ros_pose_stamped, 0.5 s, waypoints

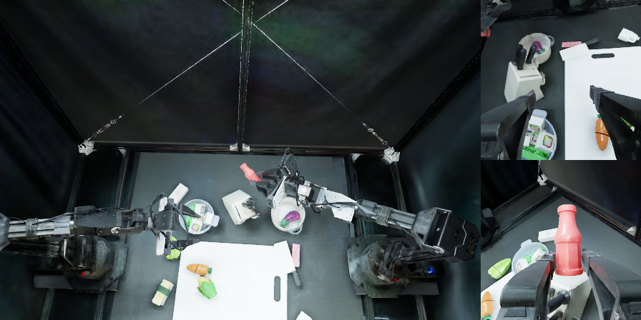R 216 -48 237, 41 85 -33, 82 -50 -28, 28. L 52 120 254, 7 -87 -48, -100 -2 -9, 60. Camera -216 17 1256, 44 -2 -90, 2 -100 2
right_pose: {position: {x: 0.2155, y: -0.0477, z: 0.2366}, orientation: {x: -0.748, y: -0.326, z: -0.438, w: 0.377}}
right_gripper: {position: 0.0276}
left_pose: {position: {x: 0.0521, y: 0.1199, z: 0.2541}, orientation: {x: 0.599, y: -0.617, z: 0.392, w: 0.326}}
left_gripper: {position: 0.0600}

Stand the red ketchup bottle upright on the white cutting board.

right_pose: {position: {x: 0.1412, y: -0.0294, z: 0.2456}, orientation: {x: -0.665, y: -0.386, z: -0.472, w: 0.431}}
right_gripper: {position: 0.0000}
left_pose: {position: {x: 0.0416, y: 0.1003, z: 0.2845}, orientation: {x: 0.590, y: -0.640, z: 0.356, w: 0.340}}
